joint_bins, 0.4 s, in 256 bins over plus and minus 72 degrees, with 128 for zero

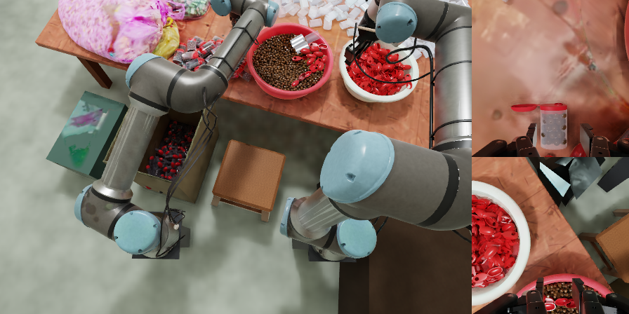R joints 73 -84 92 -97 -90 -56, 544 -334 283, -1 0 -100, -64 77 0, 36. L joints 63 -24 29 -94 -89 220, 845 37 45, -1 2 -100, -91 -41 0, 54. Camera -27 38 999, 31 0 -95, 2 -100 1

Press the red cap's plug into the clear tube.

128 128 128 128 128 128 105 129 112 151 114 122 129 157
